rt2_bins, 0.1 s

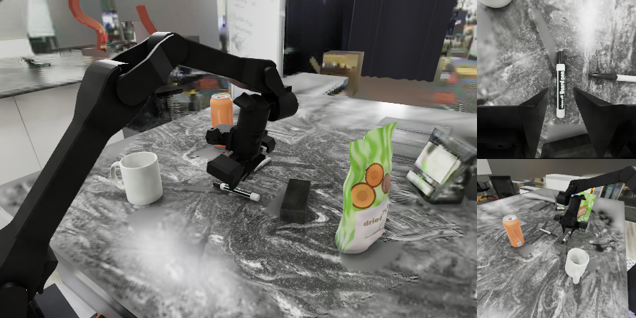R 438 1 36, -4 25 -97, 99 15 0, 40. Camera 27 -372 373, 66 60 -45, 66 -75 -3

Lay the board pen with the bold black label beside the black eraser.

0 128 129 124 128 128 128 136
